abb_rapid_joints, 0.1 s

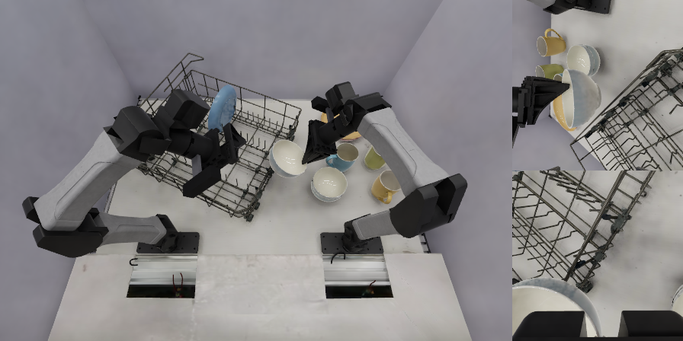R joints 20 79 77 -71 -28 19, 196 -136 219, 9 53 -84, 12 -84 -52, 3. L joints -51 67 90 -75 19 111, 166 74 335, 12 -66 -74, -15 73 -67, 74. Camera -191 10 855, 49 0 -87, 0 -100 0
T_ROB_R: MoveAbsJ [19.7,78.9,77.2,-70.9,-28.3,18.7], vmax, fine, tool0;
T_ROB_R: g_MoveTo 3.0;
T_ROB_L: MoveAbsJ [-50.8,66.6,89.7,-74.7,18.9,111.3], vmax, fine, tool0;
T_ROB_L: g_MoveTo 73.9;

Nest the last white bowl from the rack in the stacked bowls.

T_ROB_R: MoveAbsJ [14.6,77.2,79.4,-77.2,-22.9,10.6], vmax, fine, tool0;
T_ROB_R: g_MoveTo 0.0;
T_ROB_L: MoveAbsJ [-50.5,66.9,90.1,-78.0,18.8,111.2], vmax, fine, tool0;
T_ROB_L: g_MoveTo 74.0;
